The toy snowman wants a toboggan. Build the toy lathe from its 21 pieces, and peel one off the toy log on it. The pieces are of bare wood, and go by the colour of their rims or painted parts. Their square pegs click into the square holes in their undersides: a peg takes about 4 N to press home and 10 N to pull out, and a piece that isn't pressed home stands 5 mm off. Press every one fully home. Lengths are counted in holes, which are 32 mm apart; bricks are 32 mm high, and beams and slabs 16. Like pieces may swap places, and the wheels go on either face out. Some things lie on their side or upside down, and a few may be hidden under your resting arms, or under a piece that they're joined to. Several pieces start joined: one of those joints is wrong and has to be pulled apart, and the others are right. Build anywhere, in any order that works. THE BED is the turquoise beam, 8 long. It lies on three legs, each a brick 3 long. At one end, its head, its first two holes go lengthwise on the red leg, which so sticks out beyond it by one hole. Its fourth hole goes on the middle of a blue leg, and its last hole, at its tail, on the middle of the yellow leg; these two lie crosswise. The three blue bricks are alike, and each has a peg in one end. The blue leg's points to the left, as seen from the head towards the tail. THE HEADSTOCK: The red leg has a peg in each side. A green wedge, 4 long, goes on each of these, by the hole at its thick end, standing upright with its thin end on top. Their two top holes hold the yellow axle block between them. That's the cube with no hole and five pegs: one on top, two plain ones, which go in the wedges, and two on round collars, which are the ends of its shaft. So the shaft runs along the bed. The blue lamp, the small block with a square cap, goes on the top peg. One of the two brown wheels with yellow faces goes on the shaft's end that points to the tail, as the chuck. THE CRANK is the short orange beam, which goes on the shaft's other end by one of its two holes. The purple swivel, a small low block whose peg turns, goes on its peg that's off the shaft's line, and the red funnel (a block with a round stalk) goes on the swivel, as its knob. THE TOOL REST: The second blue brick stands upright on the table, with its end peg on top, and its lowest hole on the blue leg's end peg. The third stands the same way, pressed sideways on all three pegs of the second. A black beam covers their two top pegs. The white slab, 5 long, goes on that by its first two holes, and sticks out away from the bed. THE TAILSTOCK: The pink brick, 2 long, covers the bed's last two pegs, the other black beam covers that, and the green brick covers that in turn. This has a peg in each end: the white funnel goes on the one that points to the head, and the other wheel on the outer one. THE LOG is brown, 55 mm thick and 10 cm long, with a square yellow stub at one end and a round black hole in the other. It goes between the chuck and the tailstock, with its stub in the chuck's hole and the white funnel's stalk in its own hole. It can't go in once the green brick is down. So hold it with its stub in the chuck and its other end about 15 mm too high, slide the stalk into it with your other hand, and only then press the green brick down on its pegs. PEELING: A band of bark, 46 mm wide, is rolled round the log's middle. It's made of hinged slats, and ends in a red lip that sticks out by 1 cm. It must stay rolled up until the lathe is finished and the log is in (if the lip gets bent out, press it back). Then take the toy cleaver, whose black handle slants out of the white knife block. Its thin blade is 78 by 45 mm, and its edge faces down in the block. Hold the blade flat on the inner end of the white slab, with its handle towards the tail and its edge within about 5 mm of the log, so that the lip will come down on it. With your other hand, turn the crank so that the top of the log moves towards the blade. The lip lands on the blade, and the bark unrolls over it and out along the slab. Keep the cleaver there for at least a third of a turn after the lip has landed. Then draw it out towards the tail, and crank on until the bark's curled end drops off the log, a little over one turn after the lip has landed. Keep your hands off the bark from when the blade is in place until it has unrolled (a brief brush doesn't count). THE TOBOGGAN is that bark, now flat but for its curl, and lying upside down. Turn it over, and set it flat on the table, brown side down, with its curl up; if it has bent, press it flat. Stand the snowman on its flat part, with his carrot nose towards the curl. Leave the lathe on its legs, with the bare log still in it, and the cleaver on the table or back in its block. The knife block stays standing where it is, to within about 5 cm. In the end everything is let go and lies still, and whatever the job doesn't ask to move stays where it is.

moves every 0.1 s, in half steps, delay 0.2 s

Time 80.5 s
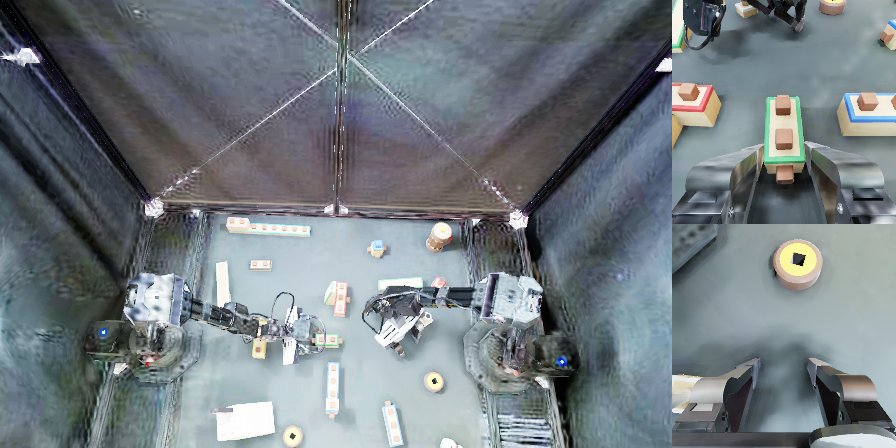C564 R558814308531587462423500436047 L498813312581558497504499600031

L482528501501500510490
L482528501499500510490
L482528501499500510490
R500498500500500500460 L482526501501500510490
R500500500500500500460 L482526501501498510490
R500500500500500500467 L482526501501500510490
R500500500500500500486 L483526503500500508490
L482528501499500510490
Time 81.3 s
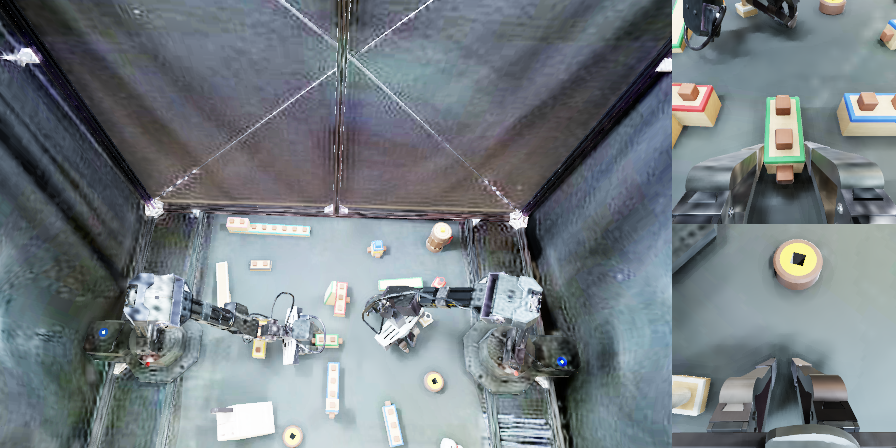C564 R558814308531587462423500436007 L498813312581558497504499600031

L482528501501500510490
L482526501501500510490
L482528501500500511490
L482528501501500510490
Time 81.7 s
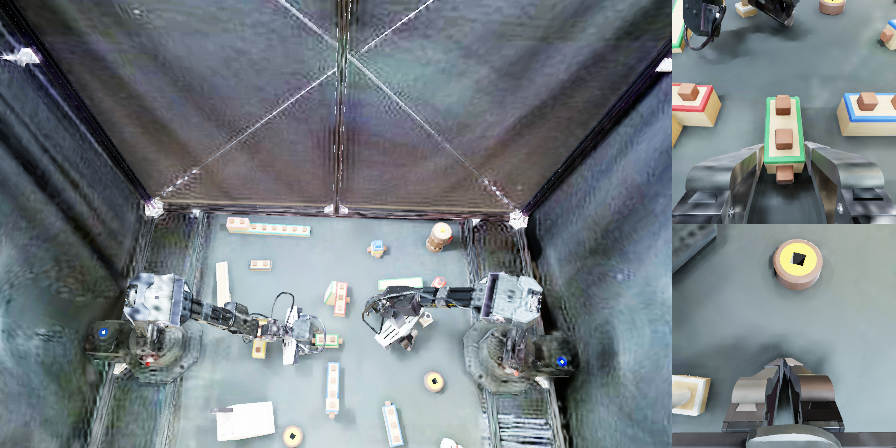C564 R558814308531587462423500436000 L498813312581558497504499600031

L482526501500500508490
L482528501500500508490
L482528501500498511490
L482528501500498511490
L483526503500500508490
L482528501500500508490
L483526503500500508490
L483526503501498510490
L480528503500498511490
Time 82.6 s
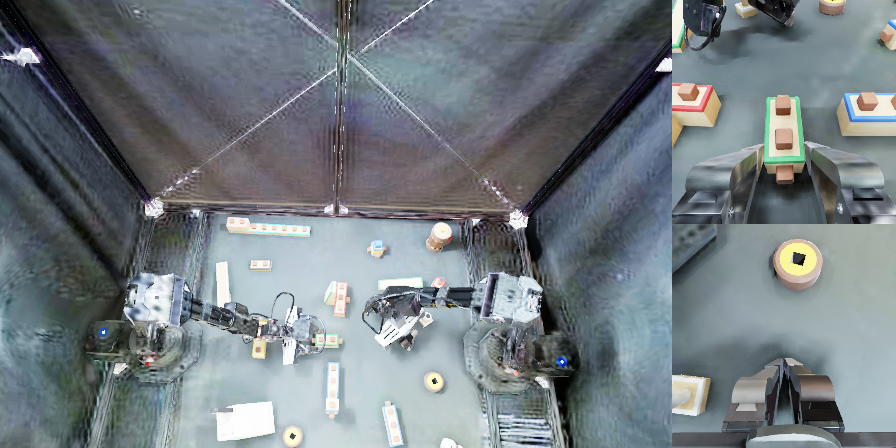C564 R558814308531587462423500436000 L498813312581558497504499600031

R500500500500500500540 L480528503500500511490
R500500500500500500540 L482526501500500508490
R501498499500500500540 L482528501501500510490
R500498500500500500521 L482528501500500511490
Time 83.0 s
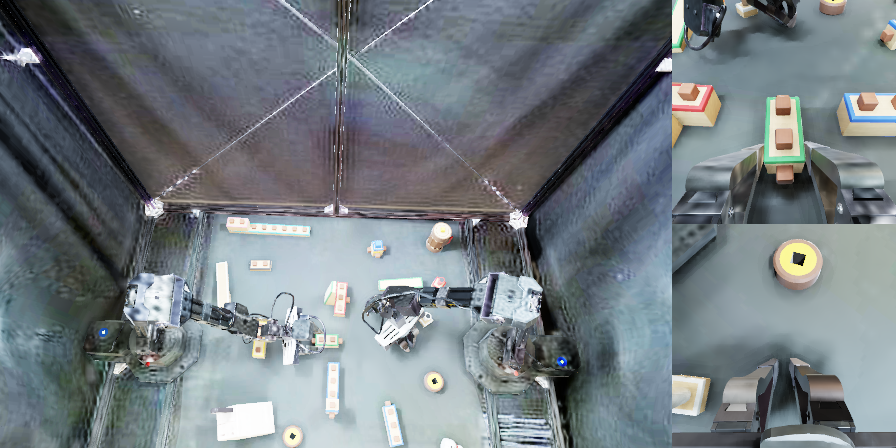C564 R558814308531587462423500436020 L498813312581558497504499600031

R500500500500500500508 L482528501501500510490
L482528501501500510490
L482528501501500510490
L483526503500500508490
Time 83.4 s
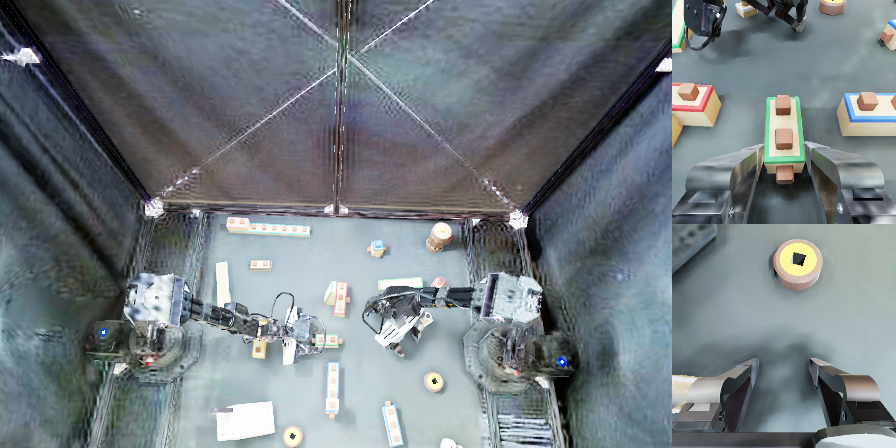C564 R558814308531587462423500436050 L498813312581558497504499600031

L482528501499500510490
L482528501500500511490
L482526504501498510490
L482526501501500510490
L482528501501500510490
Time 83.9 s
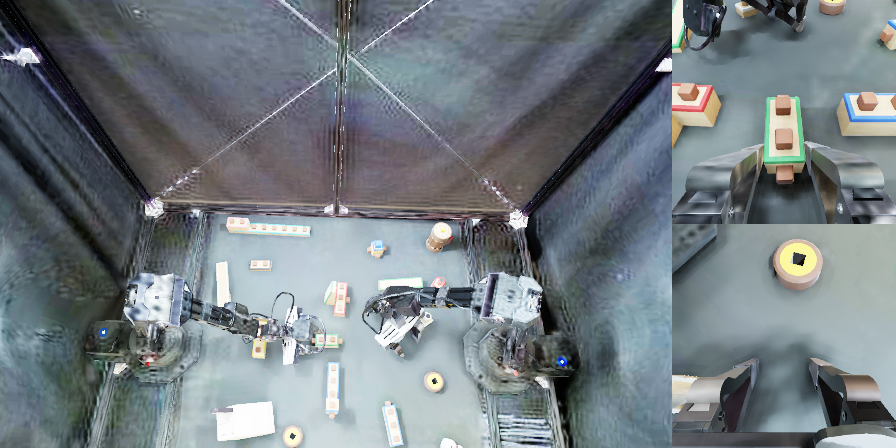C564 R558814308531587462423500436051 L498813312581558497504499600031

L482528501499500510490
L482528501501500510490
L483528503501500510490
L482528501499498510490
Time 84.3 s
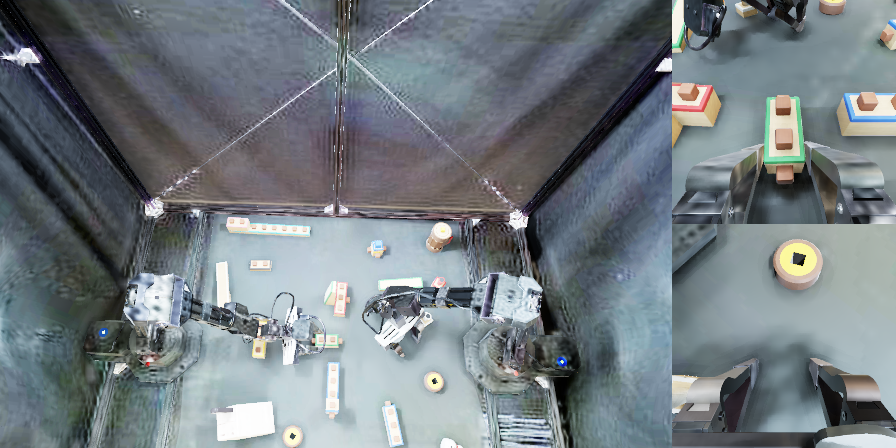C564 R558814308531587462423500436051 L498813312581558497504499600031

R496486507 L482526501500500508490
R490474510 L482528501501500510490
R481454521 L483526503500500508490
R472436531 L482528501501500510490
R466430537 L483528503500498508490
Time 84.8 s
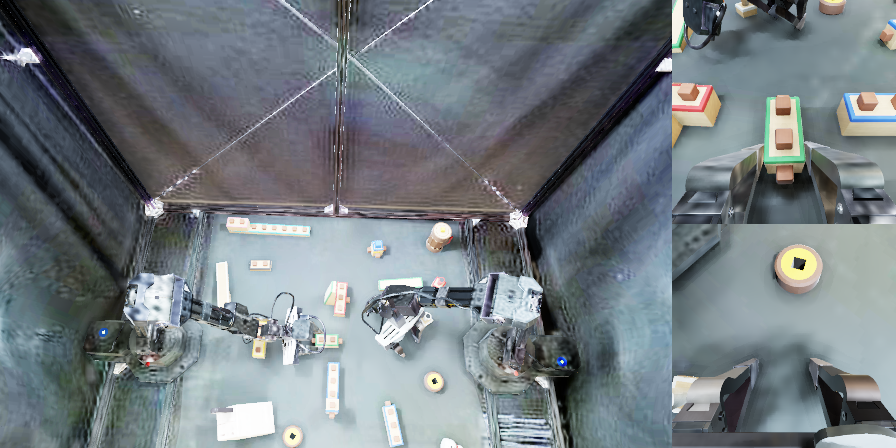C564 R558812308533586461424500435051 L498813312581558497504499600031

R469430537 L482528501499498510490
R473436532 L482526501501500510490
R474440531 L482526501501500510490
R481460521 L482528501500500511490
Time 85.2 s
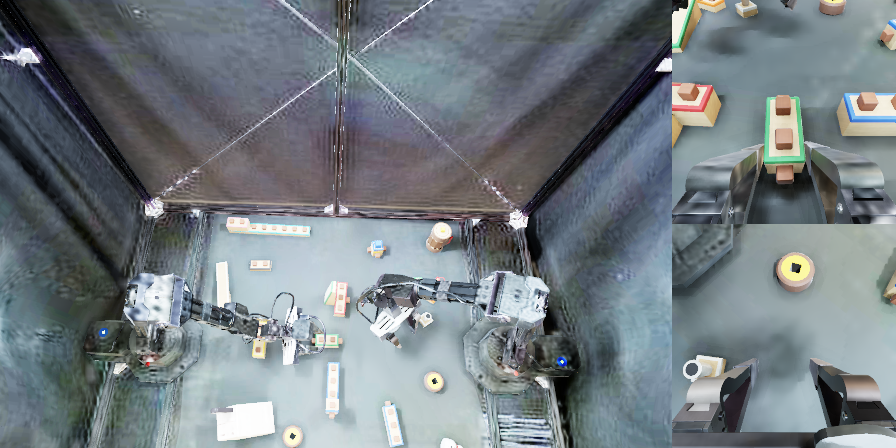C564 R555803312533586461424500435051 L498813312581558497504499600031

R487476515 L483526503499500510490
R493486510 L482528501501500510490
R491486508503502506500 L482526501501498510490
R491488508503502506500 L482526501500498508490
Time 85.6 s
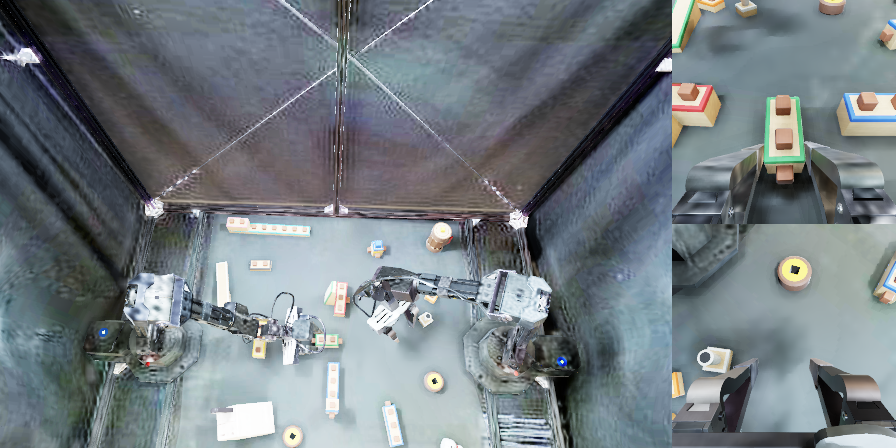C564 R552797314533586461424500435051 L498813312581558497504499600031

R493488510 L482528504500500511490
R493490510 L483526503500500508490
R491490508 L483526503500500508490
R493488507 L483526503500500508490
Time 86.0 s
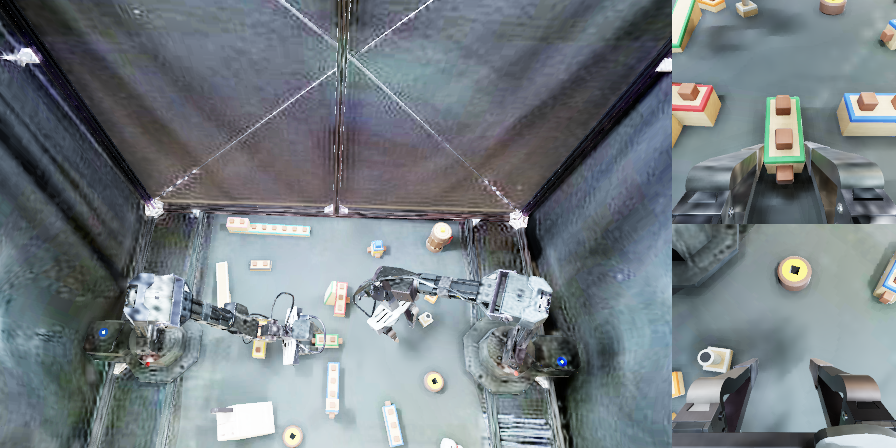C564 R552797314533586461424500435051 L498813312581558497504499600031

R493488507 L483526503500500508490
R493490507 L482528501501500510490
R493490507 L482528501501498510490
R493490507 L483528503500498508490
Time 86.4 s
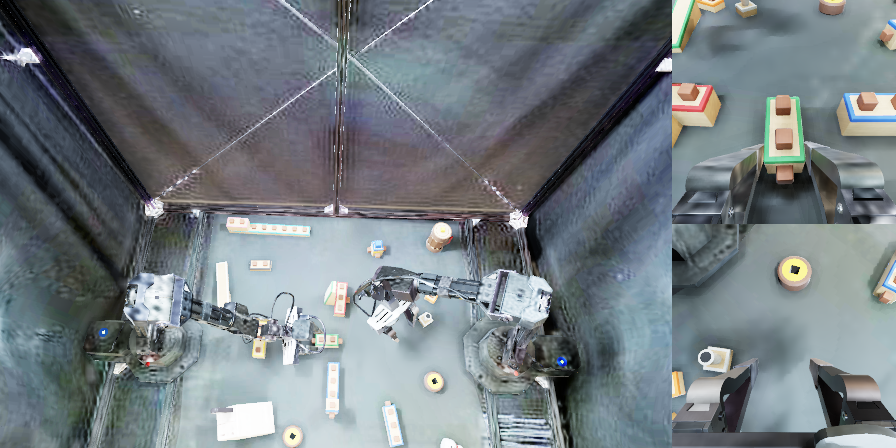C564 R552797314533586461424500435051 L498813312581558497504499600031

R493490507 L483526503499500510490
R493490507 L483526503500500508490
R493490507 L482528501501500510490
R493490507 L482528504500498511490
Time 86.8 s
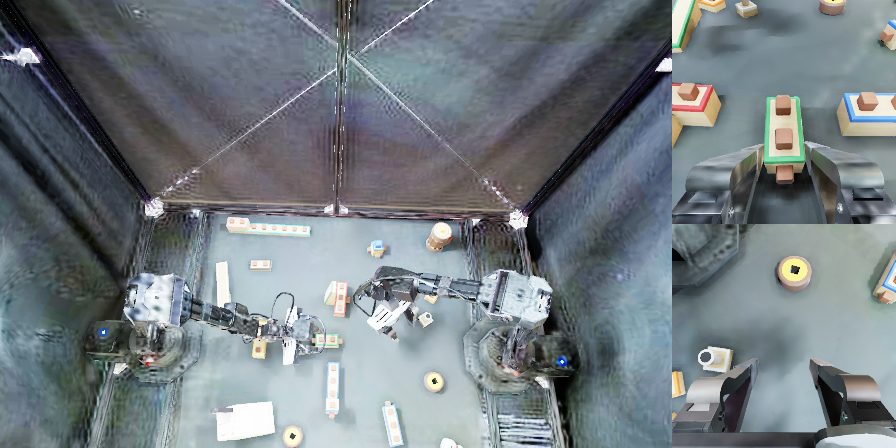C564 R552797314533586461424500435051 L498813312581558497504499600031

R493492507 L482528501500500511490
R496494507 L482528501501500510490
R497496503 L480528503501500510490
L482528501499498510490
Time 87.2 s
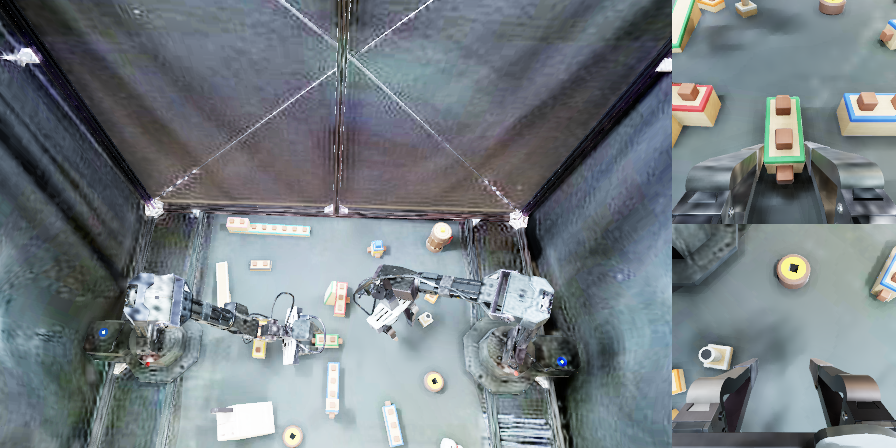C564 R552796315531587462424499435051 L498813312581558497504499600031

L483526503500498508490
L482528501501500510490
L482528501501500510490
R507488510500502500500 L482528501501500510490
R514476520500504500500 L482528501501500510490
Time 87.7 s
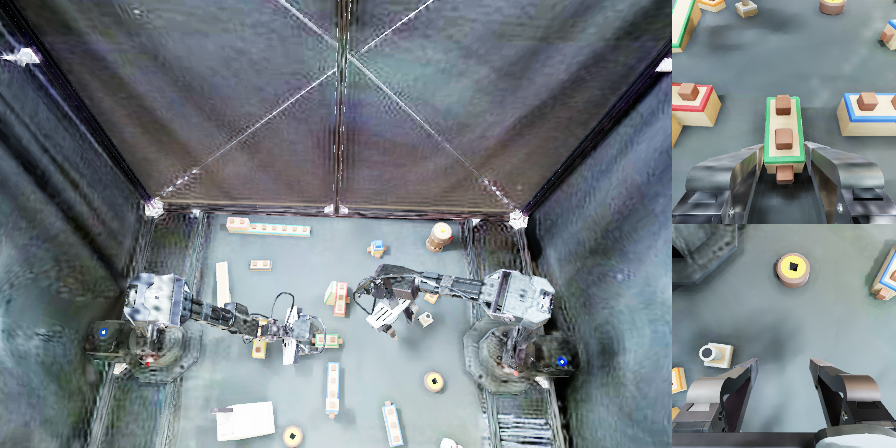C564 R552796315531587462424499435051 L498813312581558497504499600031

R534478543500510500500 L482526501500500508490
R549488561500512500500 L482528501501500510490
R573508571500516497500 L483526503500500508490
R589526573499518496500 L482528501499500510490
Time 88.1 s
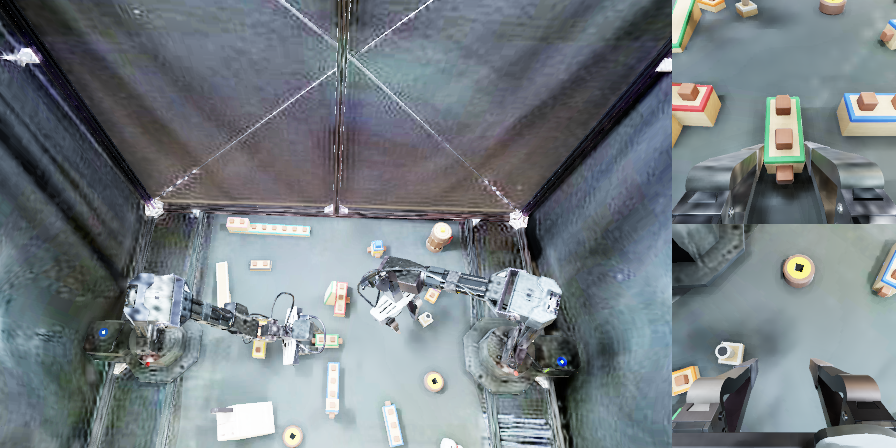C564 R554792320529588461421499438051 L498813312581558497504499600031

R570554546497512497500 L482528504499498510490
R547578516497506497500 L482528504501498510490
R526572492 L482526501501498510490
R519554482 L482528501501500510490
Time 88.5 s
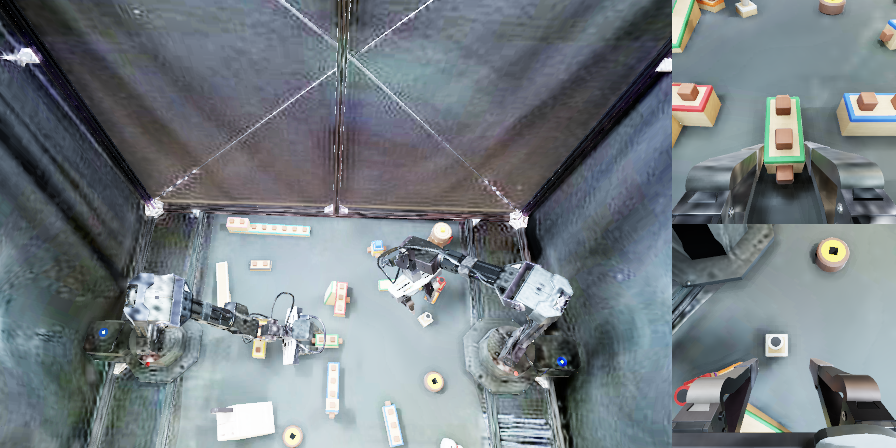C564 R566797332525588459415499447051 L498813312581558497504499600031

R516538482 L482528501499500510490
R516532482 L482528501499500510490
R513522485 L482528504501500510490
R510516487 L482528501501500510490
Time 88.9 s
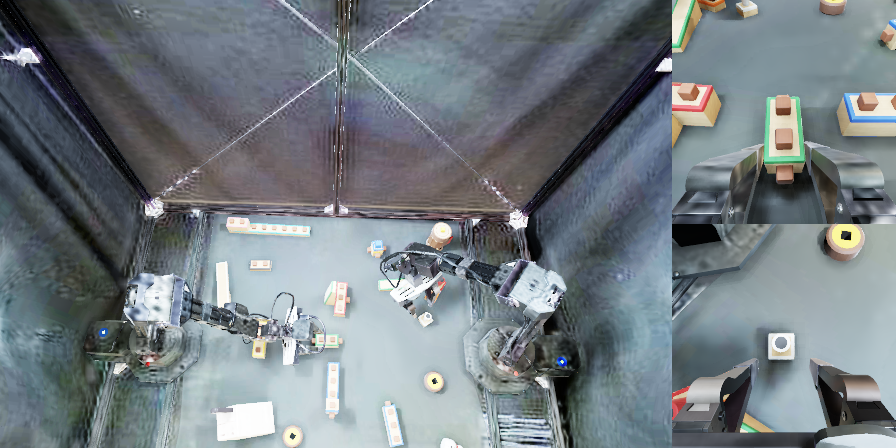C564 R568804332524588460415499447051 L498813312581558497504499600031

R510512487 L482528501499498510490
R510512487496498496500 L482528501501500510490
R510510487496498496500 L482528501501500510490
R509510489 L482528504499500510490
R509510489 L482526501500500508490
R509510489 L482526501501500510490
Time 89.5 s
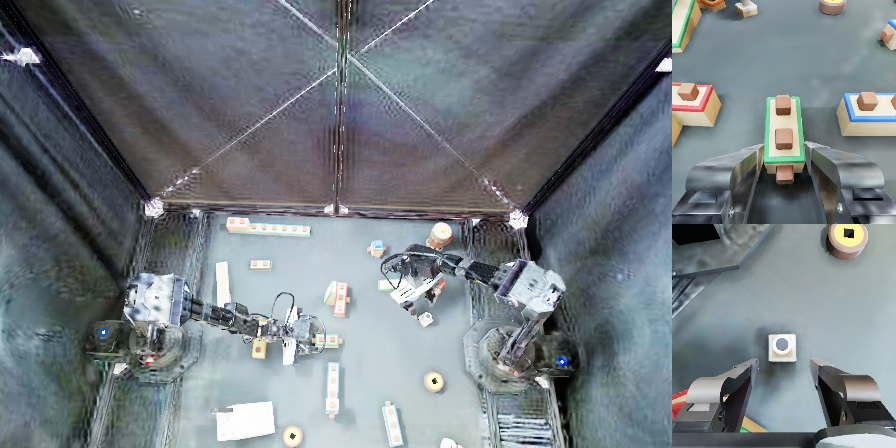C564 R568805331524588460415499447051 L498813312581558497504499600031

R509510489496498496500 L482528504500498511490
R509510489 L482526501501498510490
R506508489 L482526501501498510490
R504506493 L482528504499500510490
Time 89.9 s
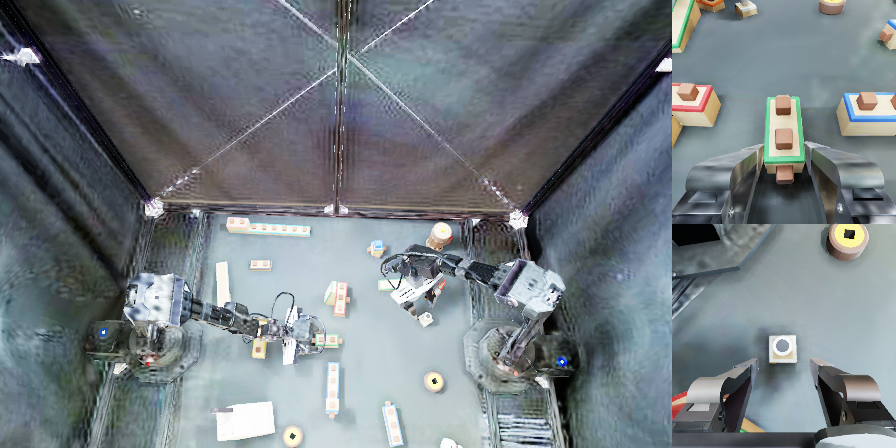C564 R569806331525588459415499447051 L498813312581558497504499600031

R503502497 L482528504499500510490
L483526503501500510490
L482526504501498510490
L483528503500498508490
